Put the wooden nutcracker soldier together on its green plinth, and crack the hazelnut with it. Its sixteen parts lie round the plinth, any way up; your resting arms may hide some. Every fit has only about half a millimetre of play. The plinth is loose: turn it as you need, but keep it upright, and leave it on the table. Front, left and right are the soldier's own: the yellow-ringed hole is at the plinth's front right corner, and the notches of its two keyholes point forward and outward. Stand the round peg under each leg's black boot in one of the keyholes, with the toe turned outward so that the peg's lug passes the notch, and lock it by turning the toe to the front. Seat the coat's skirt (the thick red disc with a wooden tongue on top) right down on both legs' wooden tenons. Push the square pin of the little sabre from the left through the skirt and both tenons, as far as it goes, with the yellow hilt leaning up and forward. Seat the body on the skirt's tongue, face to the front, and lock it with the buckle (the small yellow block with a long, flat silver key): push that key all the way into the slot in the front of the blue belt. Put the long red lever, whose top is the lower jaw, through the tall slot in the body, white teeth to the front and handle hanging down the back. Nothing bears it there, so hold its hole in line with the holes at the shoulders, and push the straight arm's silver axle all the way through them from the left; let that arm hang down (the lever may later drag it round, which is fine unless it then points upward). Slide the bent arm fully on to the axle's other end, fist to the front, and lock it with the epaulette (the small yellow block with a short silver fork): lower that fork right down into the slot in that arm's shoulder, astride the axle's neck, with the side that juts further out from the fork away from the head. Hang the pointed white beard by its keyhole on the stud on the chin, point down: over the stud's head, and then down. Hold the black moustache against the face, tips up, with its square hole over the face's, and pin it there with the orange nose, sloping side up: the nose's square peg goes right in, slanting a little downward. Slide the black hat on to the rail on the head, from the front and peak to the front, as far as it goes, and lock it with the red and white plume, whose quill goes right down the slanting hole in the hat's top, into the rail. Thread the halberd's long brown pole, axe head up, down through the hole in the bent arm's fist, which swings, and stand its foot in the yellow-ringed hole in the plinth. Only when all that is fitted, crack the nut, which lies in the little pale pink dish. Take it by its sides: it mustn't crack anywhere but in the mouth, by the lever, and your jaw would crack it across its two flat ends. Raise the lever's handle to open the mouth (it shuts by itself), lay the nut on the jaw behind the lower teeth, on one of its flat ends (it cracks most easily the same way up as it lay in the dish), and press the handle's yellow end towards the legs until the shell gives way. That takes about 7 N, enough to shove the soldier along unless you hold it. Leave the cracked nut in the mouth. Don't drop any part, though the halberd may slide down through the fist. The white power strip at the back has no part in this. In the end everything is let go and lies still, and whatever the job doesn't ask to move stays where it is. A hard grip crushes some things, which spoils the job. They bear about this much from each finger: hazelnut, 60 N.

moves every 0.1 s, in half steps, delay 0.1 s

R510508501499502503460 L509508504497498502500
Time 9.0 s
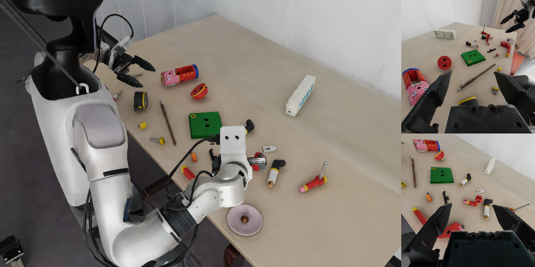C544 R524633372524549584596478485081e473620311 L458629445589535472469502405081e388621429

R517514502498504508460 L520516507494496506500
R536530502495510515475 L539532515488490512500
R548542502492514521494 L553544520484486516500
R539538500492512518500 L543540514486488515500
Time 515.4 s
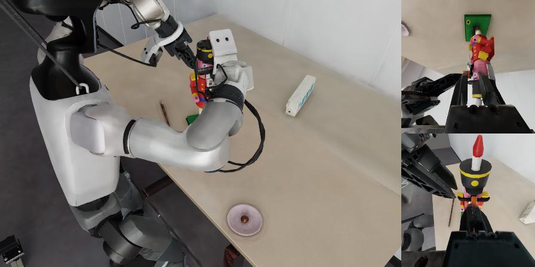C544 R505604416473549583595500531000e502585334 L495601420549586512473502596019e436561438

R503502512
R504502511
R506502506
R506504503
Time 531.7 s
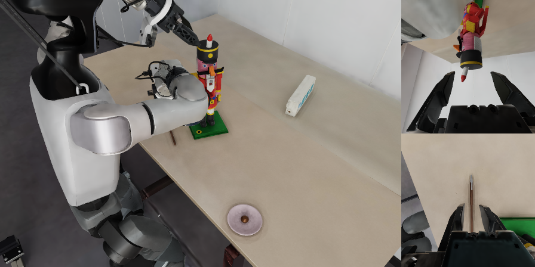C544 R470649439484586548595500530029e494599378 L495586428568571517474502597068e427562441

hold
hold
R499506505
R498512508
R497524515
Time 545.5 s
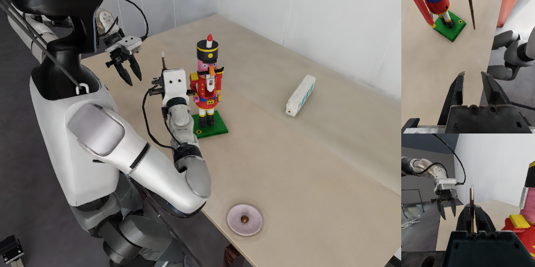C544 R476605425471469591595500530007e494621338 L450628437542585469435504424031e391577439

R526438473536500509494 L512508472524542493500
R532434472528500509494 L513508474522540490500
R525450479517498509494 L512504484516528491500
R526446480511498507494 L510506485513524490500
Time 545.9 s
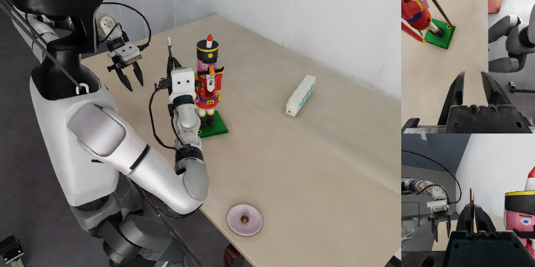C544 R481596422473453584596498529007e494622339 L451629433538587470421514440031e392578440

R531442482505498504494 L510506485512524488500
R539432480 L512508481514526487500
R522456487 L507506489509518492500
R528458488500498504494e507484492 L509506488509518488500
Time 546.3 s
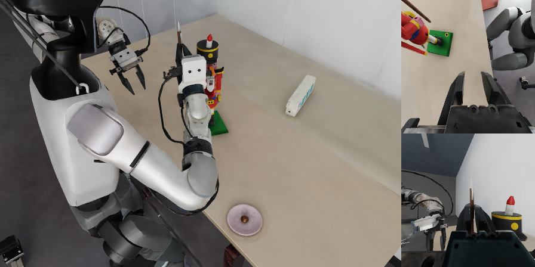C544 R488585419474450582596498529007e497616337 L453630430540587470415524454031e392578440

R537454488e508480493 L514506485511522482500
R541452487 L513506483511522482500
R540470493 L517504481512524477500
R535484496 L522504478513524471500
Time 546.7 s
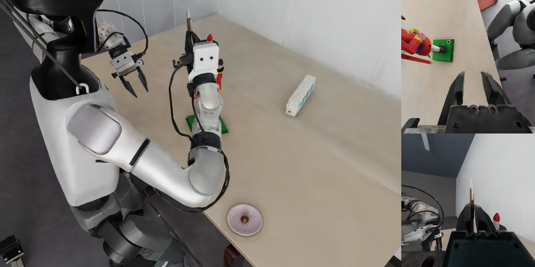C544 R493578417473449582595497530007e499613336 L456630429546584471413534464031e392578440

R524500498 L526504478516524463500
R513510499 L528504477514522460500
R504510500 L529502478513518458500
R503508498 L531500477513516458500
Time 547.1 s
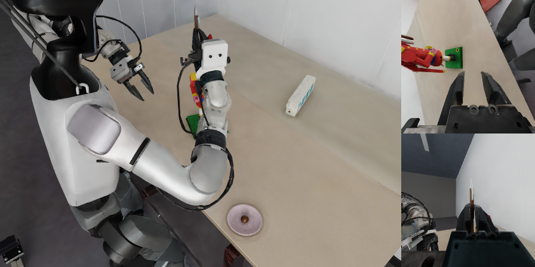C544 R497577417473449582595498530007e499612336 L461631426560575472420556478031e392578440

R501506497 L534498478512512456500
R502506499 L534498478511508455500
R502506499 L534496483511502455500
R502506499 L535494484512500456500
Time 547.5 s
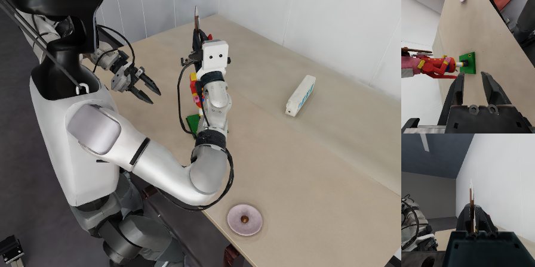C544 R497577417473449582595498530007e499612336 L467631423577558473437576486031e394580442

R500504500 L537492488512496456500
L538490490513492455500
L538490494512490454500
L524490498510492469500e513556514
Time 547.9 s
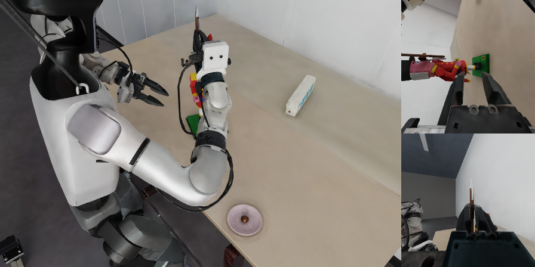C544 R497578417474449582595499530007e499612336 L474631421590537478460591489031e400586447

L510492501507496484500e496532500
L511478503507500489500
L514474496507504489500
L502490492
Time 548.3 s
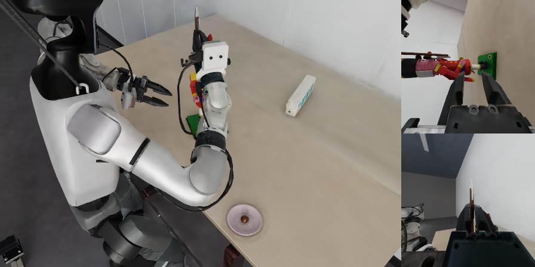C544 R497578417473449582595499530007e499612336 L476631422594530483468594490031e401592448

L499494491
L499496491
L499498494
L499498494
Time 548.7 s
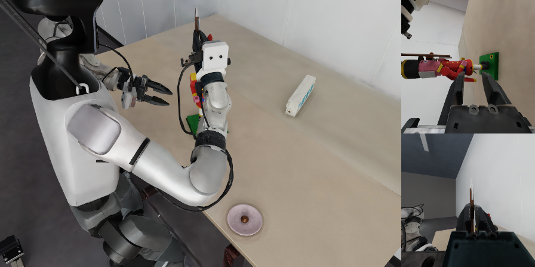C544 R497577417473449582595499530007e499612336 L476630422594529482470595491031e401592448

L499498494
L499498494
L500496496
L500496496
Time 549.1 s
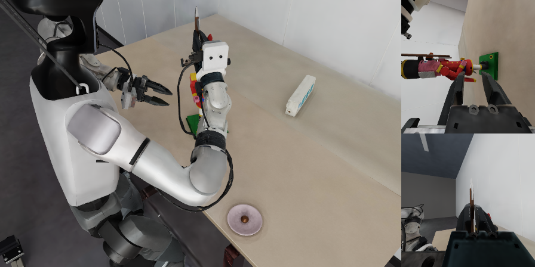C544 R497578417473449582595499530007e499612336 L476630422594529482470595491031e401592448

L500496496
L500500496
L500498496
L500498496
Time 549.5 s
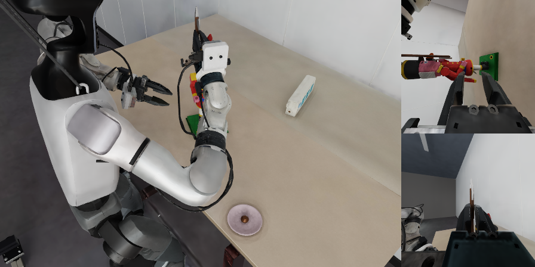C544 R497578417473449582595499530007e499612336 L476630422594529482470595491031e401593448

L499498498
L500498496
L500496496
L500498496
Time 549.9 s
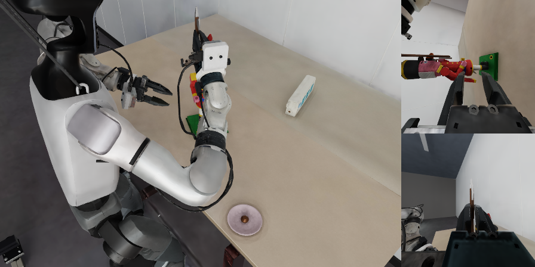C544 R497578417473449582595499530007e499612336 L476630422594529482469595491031e400593448

L500496496
L500496496e505492501
L500498496e505492501
L500498496e506492503
